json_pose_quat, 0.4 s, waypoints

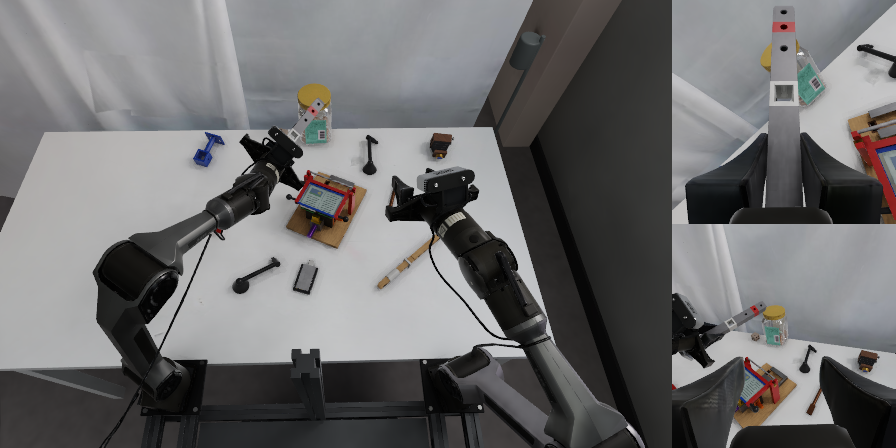R 288 -184 366, 89 33 -31, 32 -94 -8, 59. L 478 79 217, 87 -12 -48, -40 -74 -54, 24. Camera -142 -38 951, 50 -1 -87, -1 -100 1
{"right": {"position": [0.288, -0.184, 0.366], "rotation": [0.128, -0.802, -0.108, -0.573], "gripper": 0.059}, "left": {"position": [0.478, 0.079, 0.217], "rotation": [0.130, -0.792, 0.335, -0.494], "gripper": 0.024}}

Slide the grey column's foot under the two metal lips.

{"right": {"position": [0.306, -0.181, 0.396], "rotation": [0.201, -0.807, -0.013, -0.556], "gripper": 0.060}, "left": {"position": [0.463, 0.044, 0.276], "rotation": [0.183, -0.718, 0.406, -0.535], "gripper": 0.000}}
